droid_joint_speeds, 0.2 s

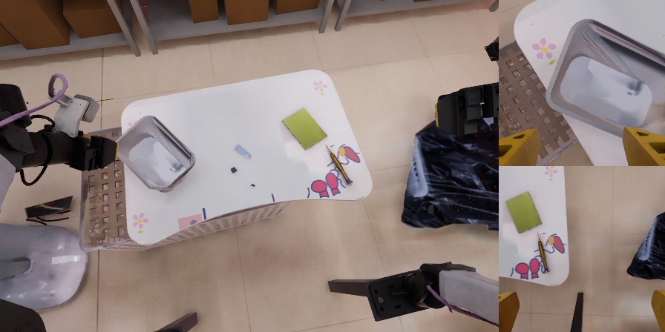R joints -13 76 98 -83 -6 -11, 274 -356 306, 48 0 -88, -2 -100 -1, 94. L joints 8 104 87 -51 26 32, 424 295 147, 38 -39 -84, -52 -84 15, 57. Camera 100 45 714, 35 -7 -93, -21 -98 0

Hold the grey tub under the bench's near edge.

[0.00, 0.00, 0.00, 0.00, 0.00, 0.00, 0.00, -0.05, 0.53, 0.35, 0.09, 0.25, 0.34, 0.41]
